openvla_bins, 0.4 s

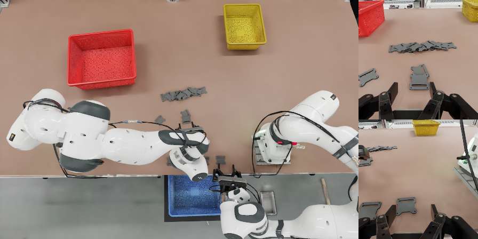R 242 242 1069, 9 -61 79, 99 9 -4, 67. L 38 29 1127, -14 -60 79, 99 -14 7, 63. Camera 1128, 0 -30 -95

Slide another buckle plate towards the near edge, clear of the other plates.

128 128 128 128 128 128 197 128 115 139 127 127 126 187
